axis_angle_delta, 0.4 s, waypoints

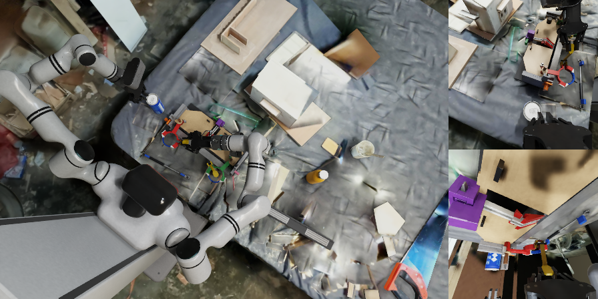R 267 65 156, -44 74 -51, -85 -52 -2, 21. L 301 298 206, 13 -29 -95, -93 -36 -1, 13. Camera 179 -200 1321, 14 11 -98, 63 -78 0

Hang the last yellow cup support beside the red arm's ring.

right position: -0.5 0.8 -0.1; rotation: -0.05 0.03 -1.00 3.3; gripper: 0.0
left position: 0.0 0.0 0.0; gripper: 1.3
